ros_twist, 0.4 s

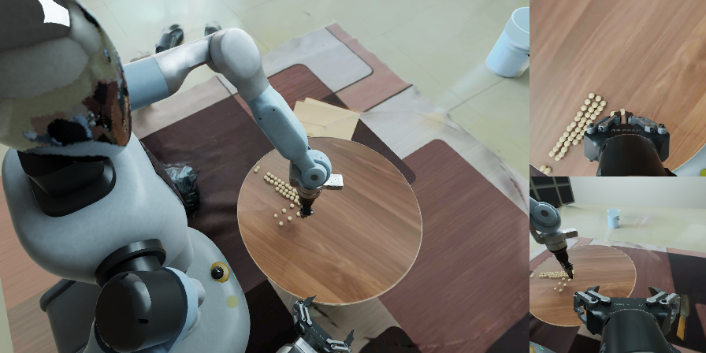R 307 -323 266, 79 23 -57, 27 -96 -1, 104. L 456 -9 40, 1 1 -100, -54 -84 -1, 10. Camera 83 -387 1152, 26 44 -86, 86 -51 0

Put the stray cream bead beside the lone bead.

right_twist: {linear: {x: 0.000, y: 0.000, z: 0.000}, angular: {x: 0.00, y: 0.00, z: 0.00}}
right_gripper: {position: 0.104}
left_twist: {linear: {x: 0.000, y: -0.017, z: -0.028}, angular: {x: -0.01, y: 0.01, z: 0.08}}
left_gripper: {position: 0.003}
